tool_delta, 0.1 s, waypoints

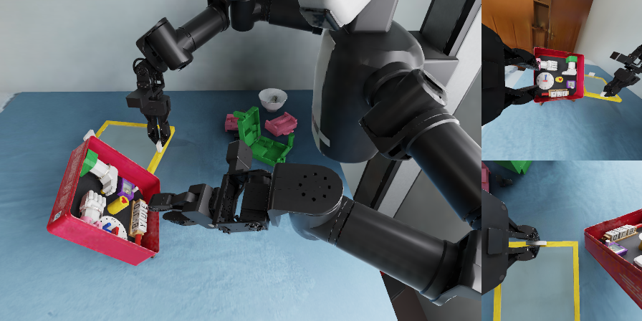R -268 643 769, -2 98 -18, -99 0 15, 10. L -174 515 390, -80 51 31, 56 82 11, 40. Camera 724, 0 68 73, 100 0 0

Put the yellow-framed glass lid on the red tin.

R501500498500500499490 L500500500500500500501
